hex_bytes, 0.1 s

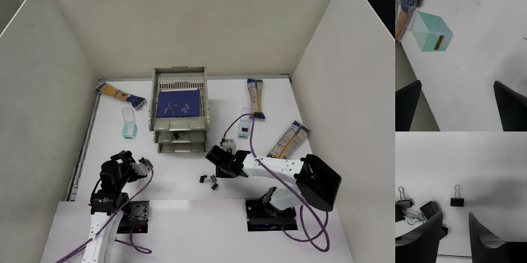R 101 924 326, -8 90 42, 100 9 0, 30. L -307 879 371, 20 46 86, 43 75 -50, 85. Camera 968, -1 86 50, 100 1 0

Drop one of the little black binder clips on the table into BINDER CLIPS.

7F38068297B97E080FA63800800800800800800000
